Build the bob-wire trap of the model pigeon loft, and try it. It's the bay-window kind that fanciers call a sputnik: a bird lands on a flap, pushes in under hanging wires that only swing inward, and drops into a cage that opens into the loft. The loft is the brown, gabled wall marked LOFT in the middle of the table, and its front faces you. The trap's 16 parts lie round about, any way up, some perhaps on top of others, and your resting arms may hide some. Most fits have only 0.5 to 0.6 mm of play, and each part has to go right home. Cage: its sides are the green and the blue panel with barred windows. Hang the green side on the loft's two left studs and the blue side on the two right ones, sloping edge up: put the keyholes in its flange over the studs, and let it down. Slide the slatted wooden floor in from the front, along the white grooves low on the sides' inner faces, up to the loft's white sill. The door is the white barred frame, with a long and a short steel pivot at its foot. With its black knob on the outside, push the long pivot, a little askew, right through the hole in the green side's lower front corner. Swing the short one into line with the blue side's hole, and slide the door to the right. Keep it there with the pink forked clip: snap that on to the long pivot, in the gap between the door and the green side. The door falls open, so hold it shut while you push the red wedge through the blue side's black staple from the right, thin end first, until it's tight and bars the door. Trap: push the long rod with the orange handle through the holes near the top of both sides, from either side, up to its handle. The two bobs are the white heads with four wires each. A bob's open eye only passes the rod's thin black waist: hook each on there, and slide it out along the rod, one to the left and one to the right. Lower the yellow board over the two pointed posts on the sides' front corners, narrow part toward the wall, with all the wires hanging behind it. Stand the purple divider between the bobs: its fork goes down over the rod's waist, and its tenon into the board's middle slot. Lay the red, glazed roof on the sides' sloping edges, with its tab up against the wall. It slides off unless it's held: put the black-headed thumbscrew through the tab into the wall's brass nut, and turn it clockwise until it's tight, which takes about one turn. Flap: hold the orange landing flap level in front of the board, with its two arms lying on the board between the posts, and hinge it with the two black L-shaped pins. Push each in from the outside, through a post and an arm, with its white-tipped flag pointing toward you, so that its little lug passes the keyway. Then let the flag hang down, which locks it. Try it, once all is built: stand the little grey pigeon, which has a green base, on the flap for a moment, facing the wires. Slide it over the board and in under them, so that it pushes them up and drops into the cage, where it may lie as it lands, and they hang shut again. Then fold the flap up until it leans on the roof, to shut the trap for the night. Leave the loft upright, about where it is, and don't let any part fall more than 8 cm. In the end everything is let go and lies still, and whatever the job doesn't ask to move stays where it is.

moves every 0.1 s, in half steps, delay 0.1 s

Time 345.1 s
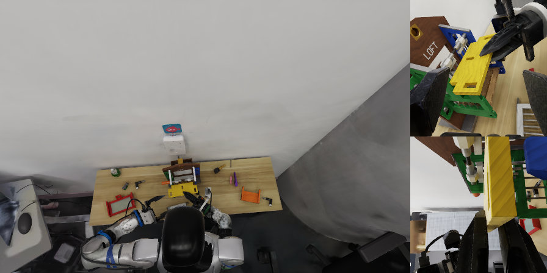C564 R476760302417499556498600500008e524747238 L461748289582521553539545420063e407710241

R507504508
R505504507
R505504507
R505504507
R505504507
R505504507
R505504507
R505504507
R505504507
R508504502
R511506496
R511504496
R509502496
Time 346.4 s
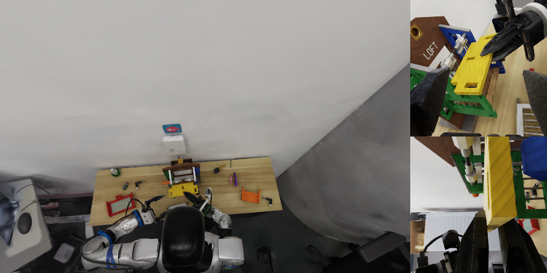C564 R477761302418500558499600500008e524746237 L461748289582521553539545420063e407710241

R505500498
R505500498
R504502500
R504504500
